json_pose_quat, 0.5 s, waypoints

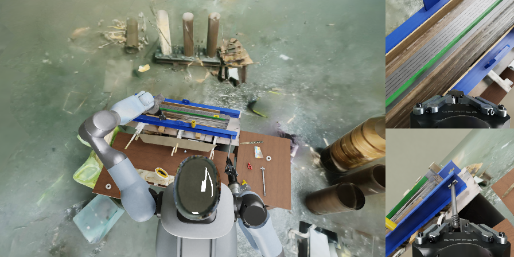R 325 -189 591, 96 8 -28, -14 -70 -70, 14. L 575 224 628, 17 -24 -96, -82 -57 0, 0. Camera -101 0 1794, 46 3 -88, 4 -100 -2
{"right": {"position": [0.325, -0.189, 0.591], "rotation": [0.264, -0.745, 0.288, -0.540], "gripper": 0.014}, "left": {"position": [0.575, 0.224, 0.628], "rotation": [0.068, 0.877, -0.458, 0.130], "gripper": 0.000}}

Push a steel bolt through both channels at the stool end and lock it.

{"right": {"position": [0.338, -0.193, 0.590], "rotation": [0.263, -0.746, 0.288, -0.540], "gripper": 0.000}, "left": {"position": [0.570, 0.226, 0.622], "rotation": [0.067, 0.878, -0.458, 0.122]}}
